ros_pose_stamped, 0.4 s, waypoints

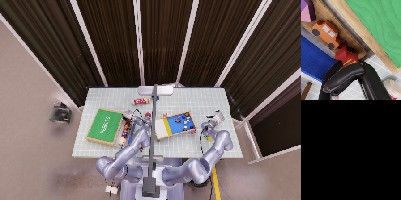R 504 -493 104, 71 44 -55, 52 -85 0, 89, tips -38 77 129, -48 150 137, -43 80 79, -55 82 65, -70 76 55. L 461 212 50, 13 -18 -98, 79 62 -1, 31, tips 26 92 113, 51 114 137, 44 69 83, 55 73 67, 70 70 57. Camera -106 -2 1348, 51 3 -86, 4 -100 -1
right_pose: {position: {x: 0.5042, y: -0.4933, z: 0.1038}, orientation: {x: -0.848, y: -0.240, z: -0.454, w: 0.129}}
right_gripper: {position: 0.0885}
right_thumb: {thumb_x: -0.0380, thumb_y: 0.0770, thumb_z: 0.1293}
right_index: {index_x: -0.0484, index_y: 0.1504, index_z: 0.1365}
right_middle: {middle_x: -0.0425, middle_y: 0.0796, middle_z: 0.0790}
right_ring: {ring_x: -0.0550, ring_y: 0.0816, ring_z: 0.0651}
right_little: {little_x: -0.0704, little_y: 0.0765, little_z: 0.0546}
left_pose: {position: {x: 0.4610, y: 0.2121, z: 0.0502}, orientation: {x: 0.435, y: 0.893, z: -0.053, w: 0.098}}
left_gripper: {position: 0.0310}
left_thumb: {thumb_x: 0.0256, thumb_y: 0.0916, thumb_z: 0.1132}
left_index: {index_x: 0.0506, index_y: 0.1138, index_z: 0.1371}
left_middle: {middle_x: 0.0442, middle_y: 0.0693, middle_z: 0.0828}
left_ring: {ring_x: 0.0550, ring_y: 0.0727, ring_z: 0.0666}
left_little: {little_x: 0.0705, little_y: 0.0704, little_z: 0.0569}

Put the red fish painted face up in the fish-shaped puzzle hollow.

right_pose: {position: {x: 0.5042, y: -0.4932, z: 0.1037}, orientation: {x: -0.848, y: -0.240, z: -0.454, w: 0.129}}
right_gripper: {position: 0.0943}
right_thumb: {thumb_x: -0.0380, thumb_y: 0.0772, thumb_z: 0.1291}
right_index: {index_x: -0.0485, index_y: 0.1499, index_z: 0.1366}
right_little: {little_x: -0.0703, little_y: 0.0765, little_z: 0.0545}
left_pose: {position: {x: 0.4588, y: 0.2136, z: 0.0478}, orientation: {x: 0.435, y: 0.893, z: -0.046, w: 0.104}}
left_gripper: {position: 0.0000}
left_thumb: {thumb_x: 0.0257, thumb_y: 0.0915, thumb_z: 0.1135}
left_index: {index_x: 0.0506, index_y: 0.1136, index_z: 0.1371}
